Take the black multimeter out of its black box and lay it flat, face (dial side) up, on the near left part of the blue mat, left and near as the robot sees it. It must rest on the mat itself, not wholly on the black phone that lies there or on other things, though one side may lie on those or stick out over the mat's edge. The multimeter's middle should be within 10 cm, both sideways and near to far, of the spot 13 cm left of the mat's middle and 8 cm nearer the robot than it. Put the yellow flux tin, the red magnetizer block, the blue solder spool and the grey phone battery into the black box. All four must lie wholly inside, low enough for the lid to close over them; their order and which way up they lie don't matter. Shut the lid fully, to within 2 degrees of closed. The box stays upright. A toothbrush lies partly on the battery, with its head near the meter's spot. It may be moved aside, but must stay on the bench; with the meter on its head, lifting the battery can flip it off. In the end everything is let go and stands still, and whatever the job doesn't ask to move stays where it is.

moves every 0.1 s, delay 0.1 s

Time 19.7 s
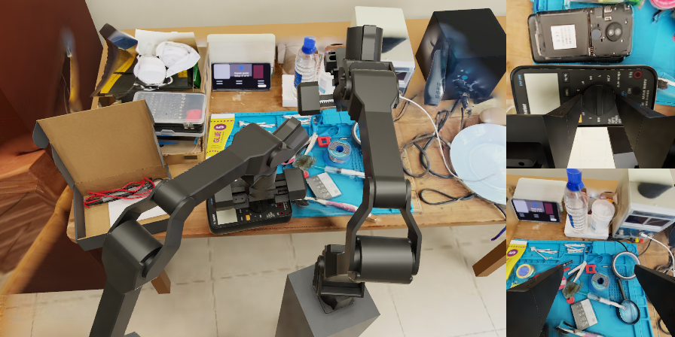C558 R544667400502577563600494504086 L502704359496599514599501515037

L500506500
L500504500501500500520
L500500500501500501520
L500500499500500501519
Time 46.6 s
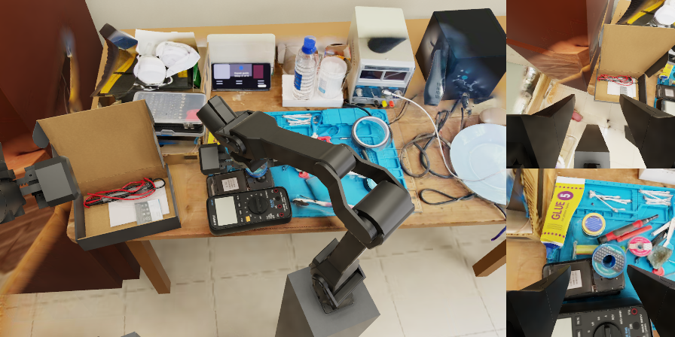C558 R497699384502588548599493508068 L412639332478579557594500535055

R505502505503500500500
R504502504503500499500
R504502504
R504502503502501500500
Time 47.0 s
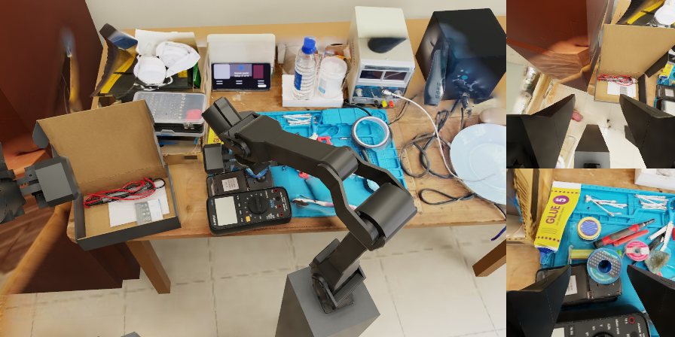C558 R498699386503586551599492508068 L412639332478579557594500535055

R504502503
R503502503502500500500
R503502503
R503501503502500500500
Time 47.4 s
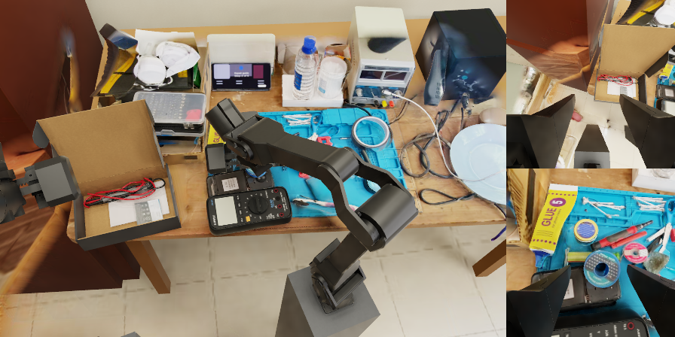C558 R500700387503585553599492508068 L412639332478579557594500535055

R504502503
R504502504502500500500
R504502503502500500500
R503502503502500500500
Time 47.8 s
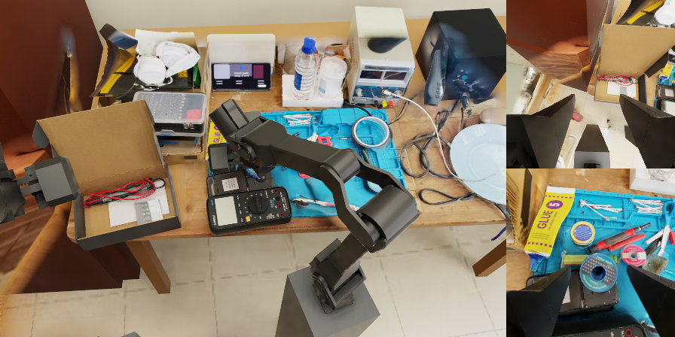C558 R501701388503584555599492508068 L412639332478579557594500535055

R503501503502500500500
R502501502
R502501501
hold
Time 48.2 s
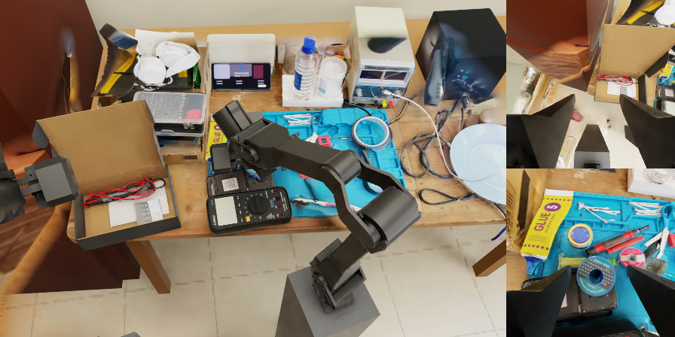C558 R502701389503583556599492508068 L412639332478579557594500535055

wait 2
R501505500
R500509500
R500512500
R500512500499500499500
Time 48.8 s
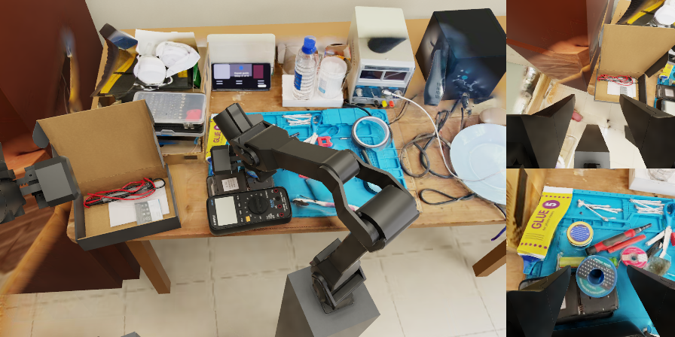C558 R502704389503583556599492508068 L412639332478579557594500535055

R501512501
R501511500
R501509500
R500507500
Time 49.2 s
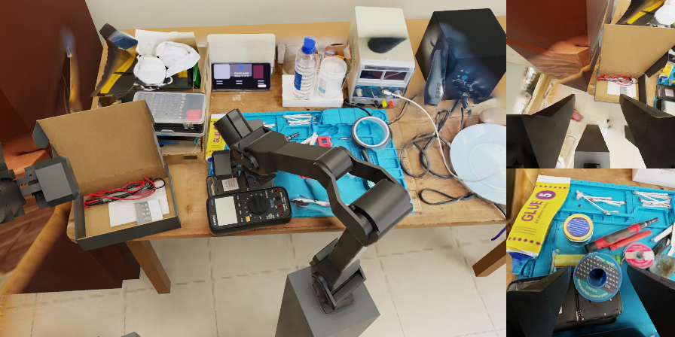C558 R502708389503583555599491507068 L412639332478579557594500535055

R500504500499500500460
R500501500499500500460
R500500500500500500460
R500500500500500500460
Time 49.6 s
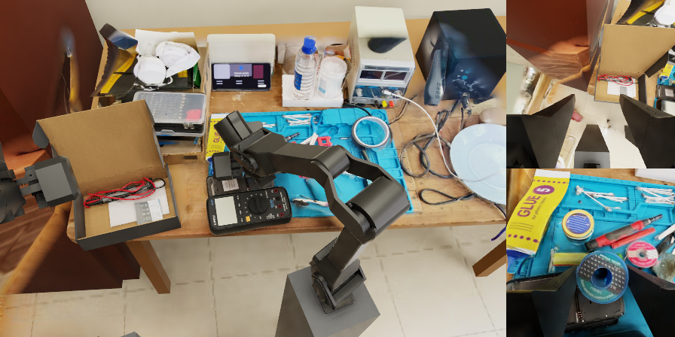C558 R502709389503584555599491508050 L412639332478579557594500535055

R500500501500500500460
R500499501500500500460
R500495500
R500490500
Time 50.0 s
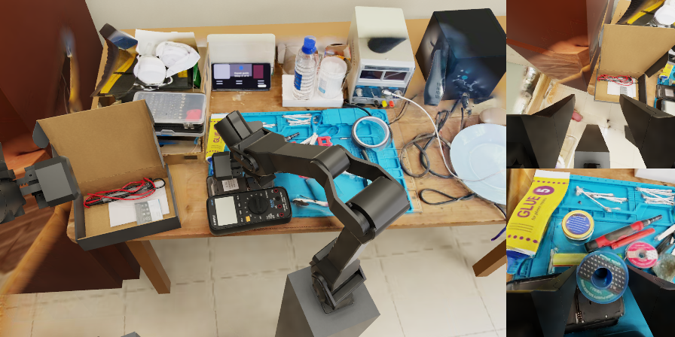C558 R502709389504584555599491508050 L412639332478579557594500535055

R500488500
R500489500
R500489500
R499488500
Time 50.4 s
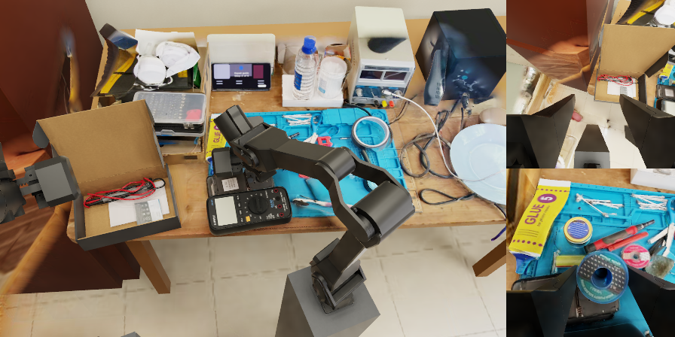C558 R502704389504584555599491508050 L412639332478579557594500535055

R499487500
R500488500
R500493500
R500497500
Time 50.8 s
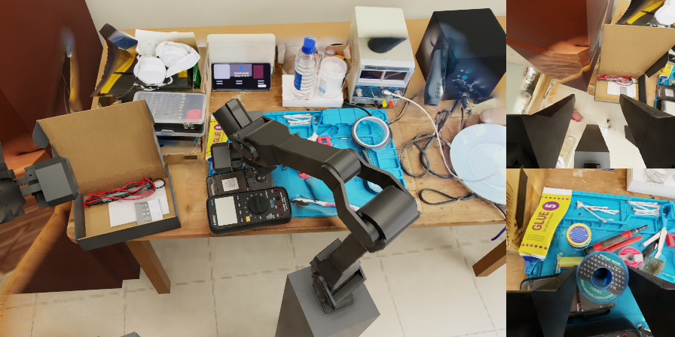C558 R502700389504584555599491508050 L412639332478579557594500535055

hold
hold
R494499499
R478497493497499501490
R458495483493497502490
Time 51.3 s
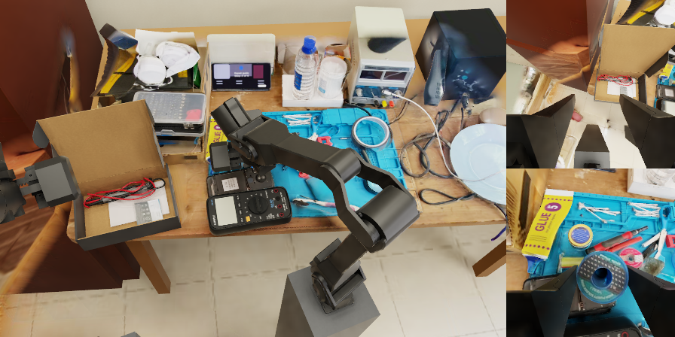C558 R496699387502585553599492509050 L412639332478579557594500535055

R443493472490496503490
R437493463490496502490
R438493456490497500490
R447494453491497499490
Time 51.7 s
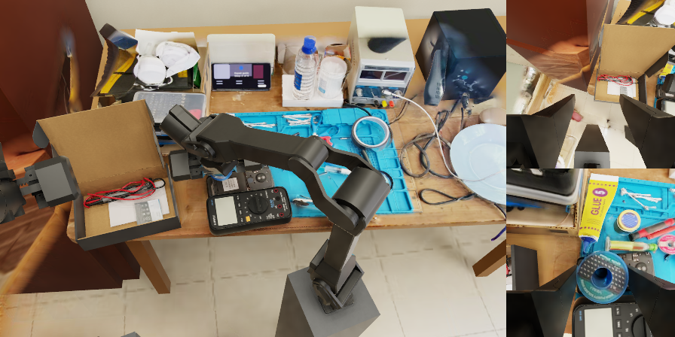C558 R472697373499591541599495515050 L412639332478579557594500535055

R460495458493498498490
R477497473496499499490
R491499489
R499500498
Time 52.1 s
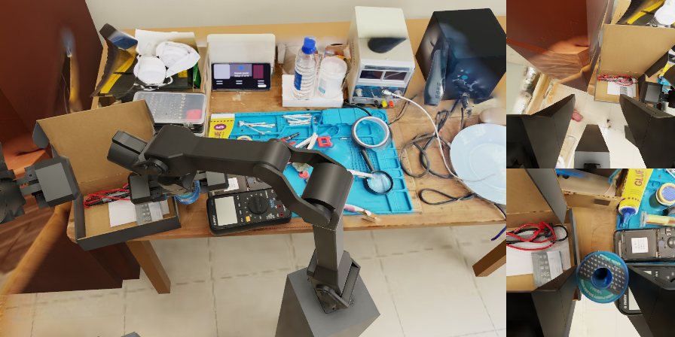C558 R463696364499593536598495516050 L412639332478579557594500535055

hold
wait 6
R495499500
R483497499500498500490
R468495497500496501490
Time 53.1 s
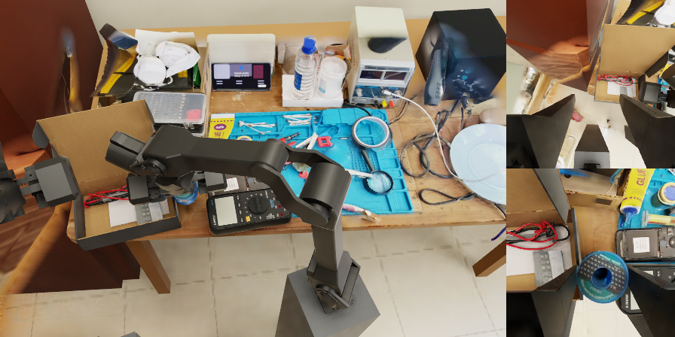C558 R461695364499593536598494517050 L412639332478579557594500535055

R456495494501495503490
R448496492501494503490
R446497488500493503490
R448499485500493503490
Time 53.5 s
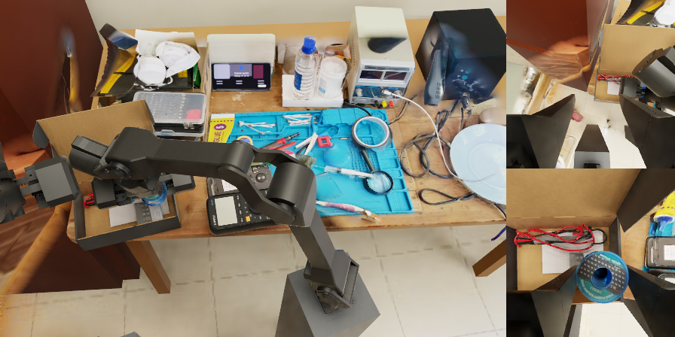C558 R441694362493593537597498525050 L412639332478579557594500535055

R455502485500494503490
R465503487500496502490
R479502492
R492500496
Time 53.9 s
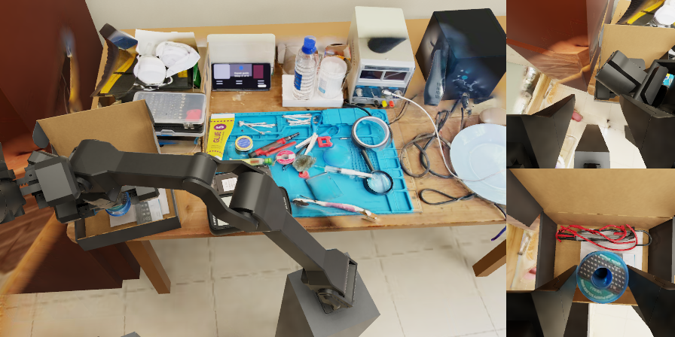C558 R426695357488592536595500532050 L412639332478579557594500535055

hold
hold
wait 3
R499506500
R499511500
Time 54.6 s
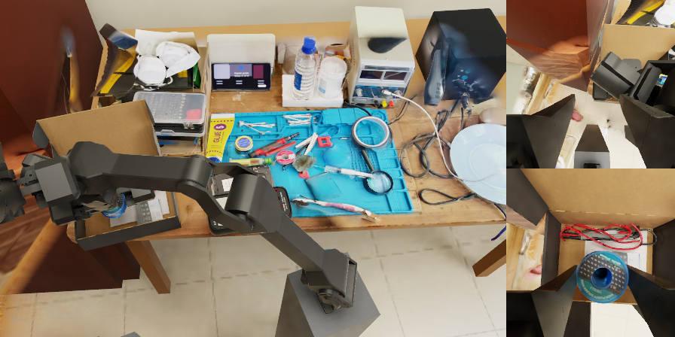C558 R426696357488592536595500531050 L412639332478579557594500535055

R500515500
R500515501
R500515501
R500514500
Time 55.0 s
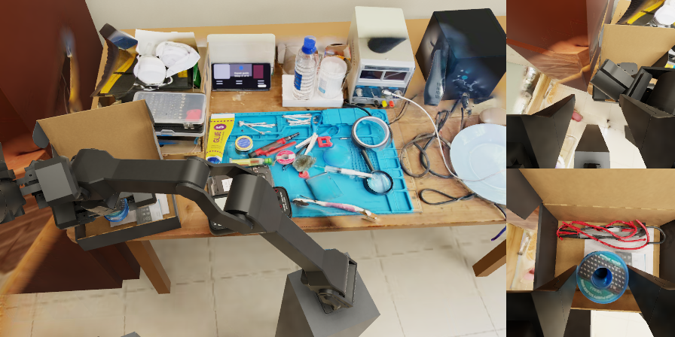C558 R426701357488592536595501531050 L412639332478579557594500535055

R500515500
R500515500
R500515500
R500516500
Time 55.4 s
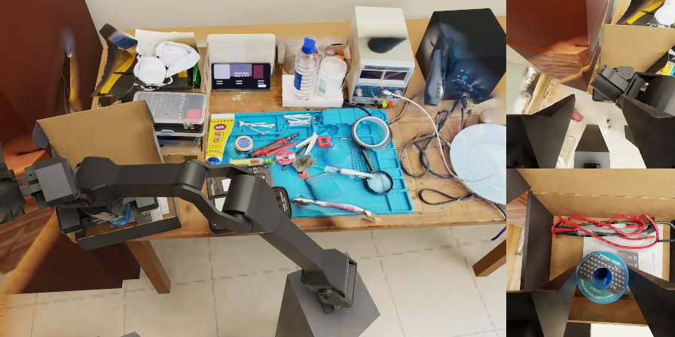C558 R426707357488592536595500531050 L412639332478579557594500535055

R500512500
R500509500
R500504500500499500514
R500502500500499500514
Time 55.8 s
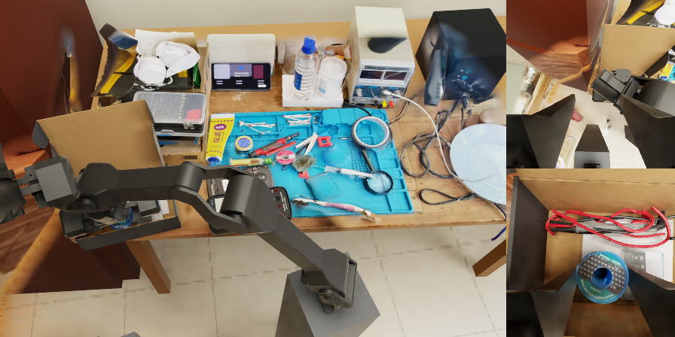C558 R426710357487592536595501531050 L412639332478579557594500535055

R500500500500500500514
hold
hold
hold
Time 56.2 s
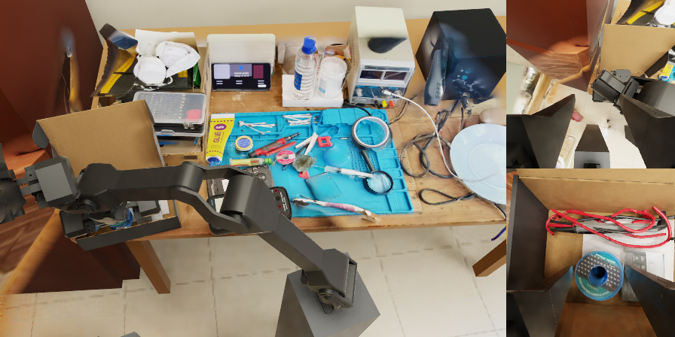C558 R426710357487592536595501532064 L412639332478579557594500535055

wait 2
R501495500
R501491500
R500487500
R500486500
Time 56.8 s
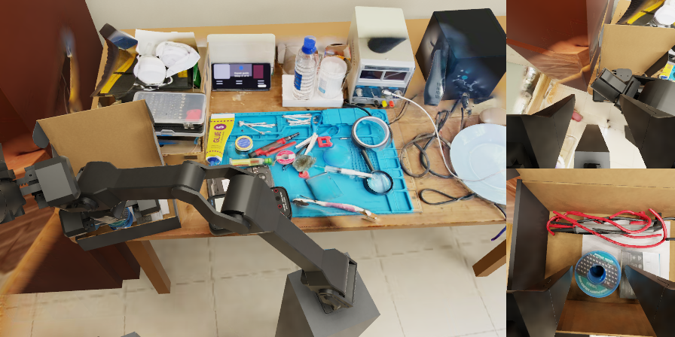C558 R426708357488592536595500532064 L412639332478579557594500535055

R500486500
R500486500
R500486500
R500486500
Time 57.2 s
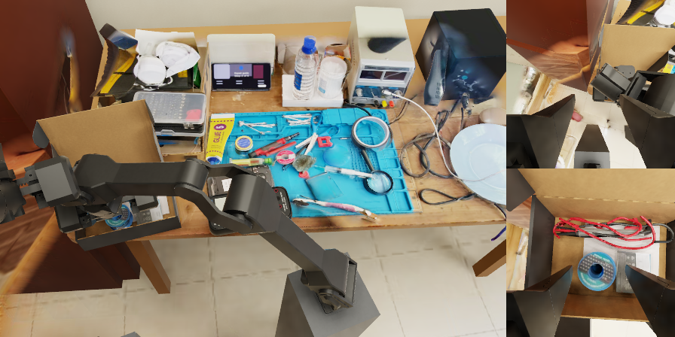C558 R426702357488592536595500532064 L412639332478579557594500535055

R501486500
R500486500
R500492500
R500496500
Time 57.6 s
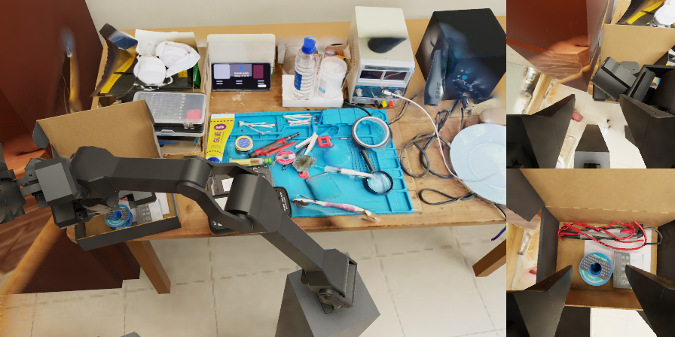C558 R426698357487592536595500532064 L412639332478579557594500535055

hold
hold
R503497502500499500500
R511491506499496500500
R523481511498493500500
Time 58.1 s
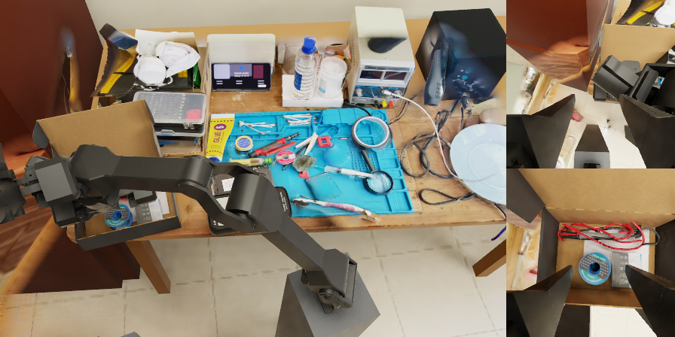C558 R428696357487593535594501533064 L412639332478579557594500535055

R535473515497491501500
R544470516497488501500
R551470514498486502500
R555471510499485504500
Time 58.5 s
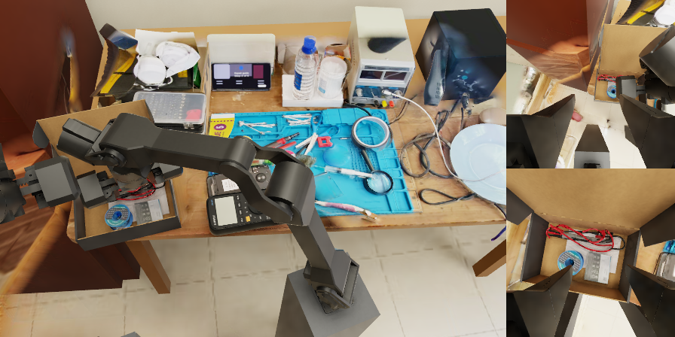C558 R444685363480594529588504548064 L412639332478579557594500535055

R557476505500485504500
R554481500501485505500
R549487496503486504500
R540492493503488504500
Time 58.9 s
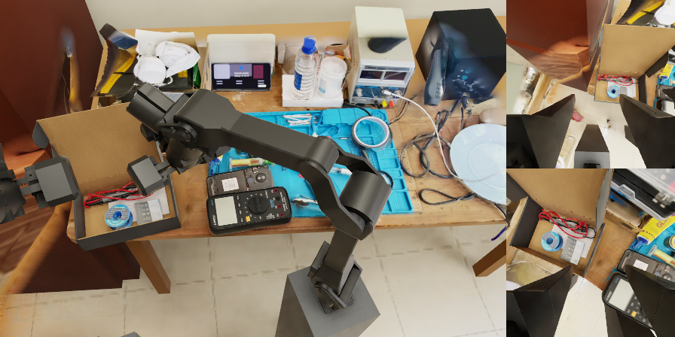C558 R468676363467591524575509566064 L412639332478579557594500535055

R529495493503491503500
R517498496502495502500
R506499499501497501500
hold
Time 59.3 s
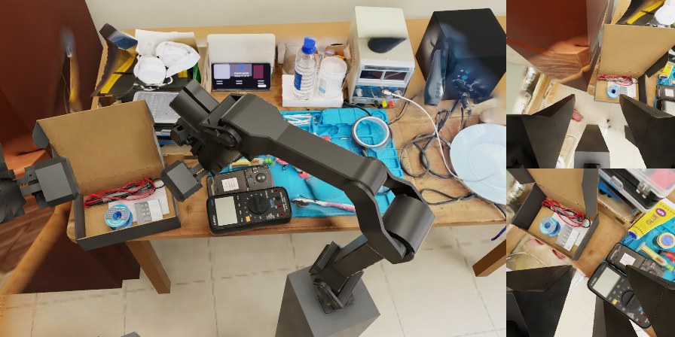C558 R474675361463590524570510571064 L412639332478579557594500535055

hold
hold
hold
R500504506
R501513523501500498500
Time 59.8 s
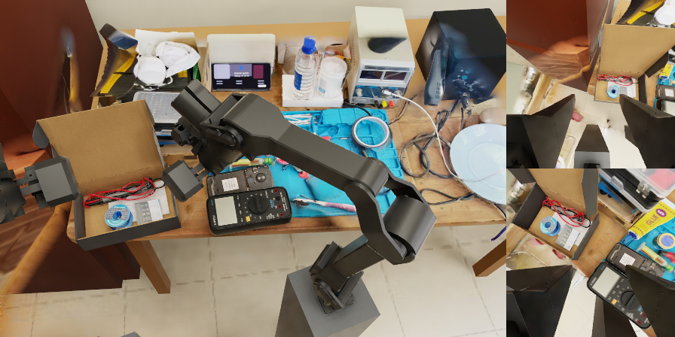C558 R474675362463590524570510571064 L412639332478579557594500535055

R505526546502501496500
R511537563502501495500
R522546572502500494500
R532550572502500494500
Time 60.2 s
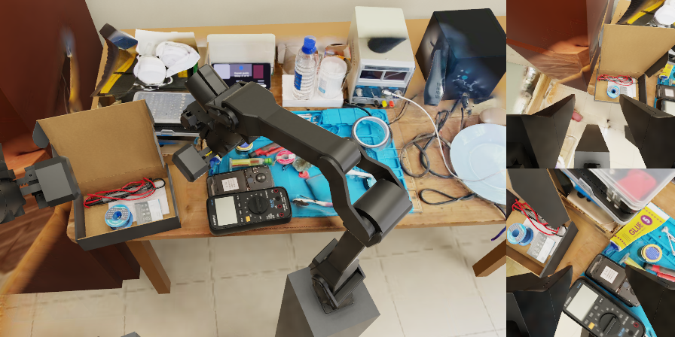C558 R479689384469591526571504571064 L412639332478579557594500535055

R538548563502500495500
R536540548501500496500
R524525529
R510510511
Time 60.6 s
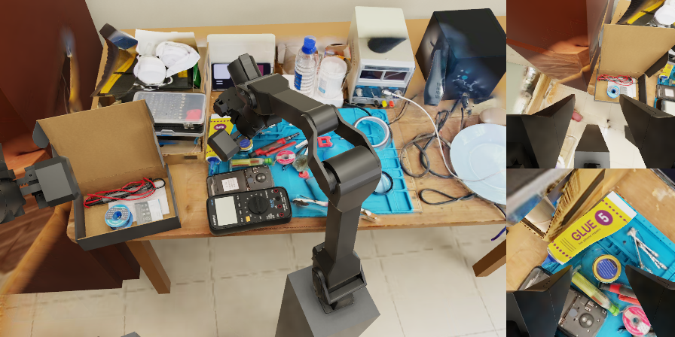C558 R494705403474593527571499571064 L412639332478579557594500535055

R502501503
hold
hold
hold
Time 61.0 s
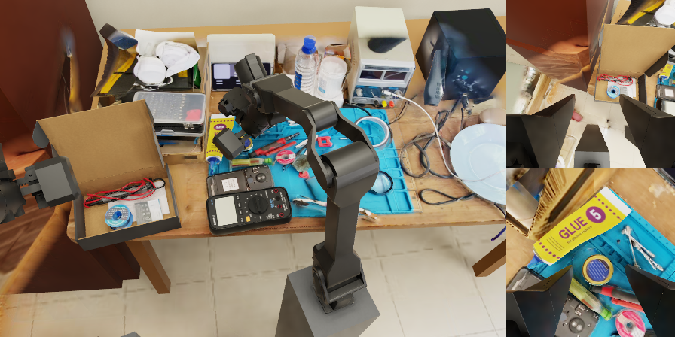C558 R494705404473592527570500571064 L412639332478579557594500535055

hold
R500505500
R500511501
R499514500500500499494
R499513500500501500494
R500509499
